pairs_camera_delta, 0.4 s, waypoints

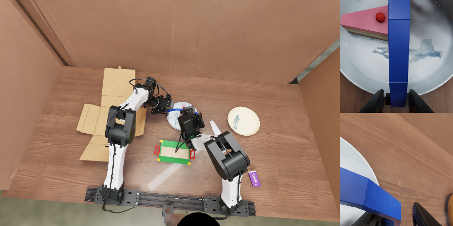R 159 10 969, 41 -55 72, 79 -18 -59, 30. L -17 -9 984, 62 41 66, -13 89 -43, 23. Camera 932, 2 -44 -90

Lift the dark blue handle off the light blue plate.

R: position x=+0 y=+0 z=-1 rotation rx=+0.0 ry=+0.2 rz=+0.5 grip=-8 | L: grip=-17
